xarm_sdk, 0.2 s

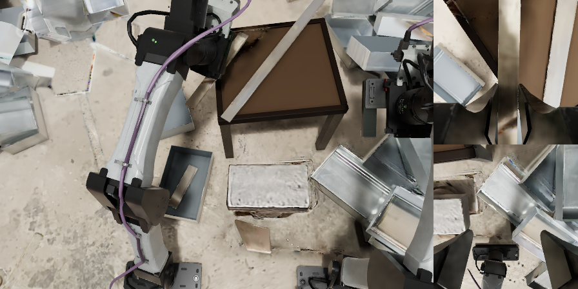R 274 -271 316, 45 -1 -89, -2 -100 0, 87. L 449 67 300, 59 -33 -74, -48 -88 0, 24. Camera -9 -3 884, 40 10 -91, 4 -99 -10
right.set_servo_cartesian([273.6, -271.1, 315.9, 179.8, -26.5, -1.1])
right.set_gripper_position(850)
left.set_servo_cartesian([448.7, 67.0, 300.2, -179.8, -42.6, -29.0])
left.set_gripper_position(234)

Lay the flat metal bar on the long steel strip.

right.set_servo_cartesian([273.5, -271.0, 316.1, 179.8, -26.5, -1.0])
left.set_servo_cartesian([451.0, 46.2, 309.5, -179.1, -45.8, -33.4])
left.set_gripper_position(2)
